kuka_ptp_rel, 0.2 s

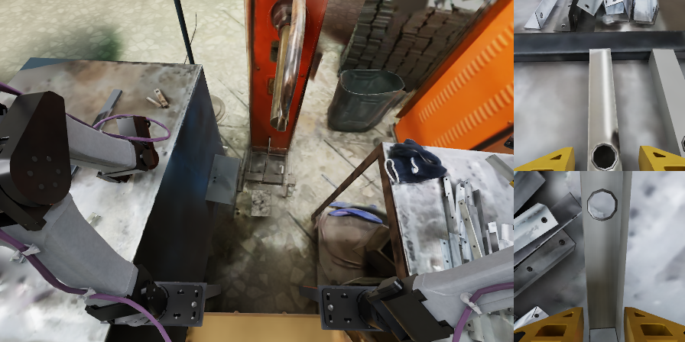R joints -55 126 113 -74 -5 -90, 260 -581 93, 10 2 -99, 57 -82 4, 19. L joints 13 114 45 13 -57 -52, 325 441 12, 12 88 -46, 99 -13 1, 31. Camera 48 7 539, 45 2 -89, 2 -100 -1

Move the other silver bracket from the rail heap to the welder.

R: PTP_REL {A1 2.34, A2 -3.71, A3 -4.96, A4 1.04, A5 -1.60, A6 1.62}
R: GRIP(11.7)
L: PTP_REL {A1 0.00, A2 0.13, A3 0.15, A4 -0.04, A5 -0.02, A6 -0.07}
L: GRIP(31.8)
